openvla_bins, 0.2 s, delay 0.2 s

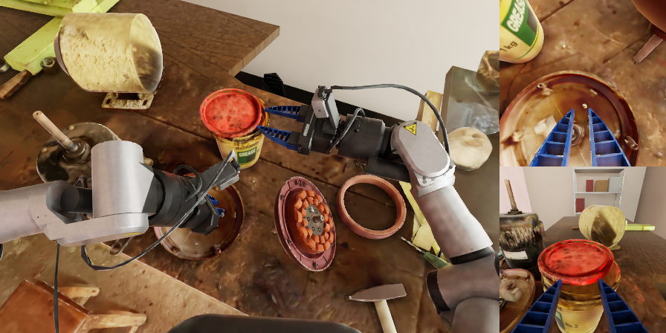R 38 -103 641, -93 -25 26, 35 -81 48, 48. L -74 91 633, 37 20 91, 57 72 -39, 19. Camera 659, 0 -51 -86

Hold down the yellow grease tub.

128 129 131 128 128 128 124 118 115 119 152 132 161 64
